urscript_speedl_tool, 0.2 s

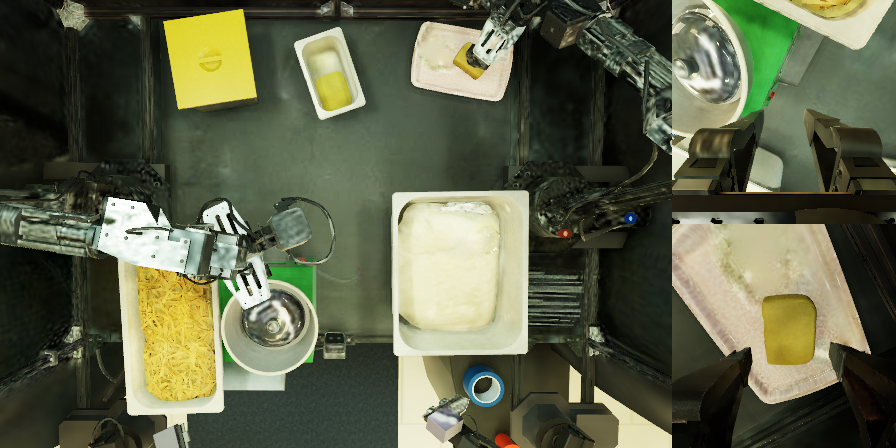R 303 788 330, -10 99 5, 59 2 81, 62. L -137 618 -84, 8 99 -15, -43 17 89, 37. Camera 871, 0 100 -5, 100 0 0

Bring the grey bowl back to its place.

speedl(in_tool([0.000, 0.000, 0.000, 0.00, 0.00, 0.00]), a=5) # right
rq_move(0) # right
speedl(in_tool([0.025, -0.037, -0.006, 0.06, 0.08, 0.16]), a=5) # left
rq_move(102) # left
